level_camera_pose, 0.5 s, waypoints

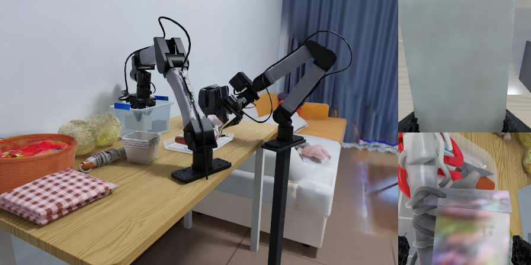R 82 253 1127, -75 55 -37, -66 -65 38, 76. L -245 260 1196, -10 99 4, 50 1 87, 48. Camera 349, 0 26 96, 100 0 0
R520563532425555463434435538076 L439565549490599504550501587048

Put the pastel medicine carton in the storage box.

R519564534423556468436434539076 L438573550489599505550501587044
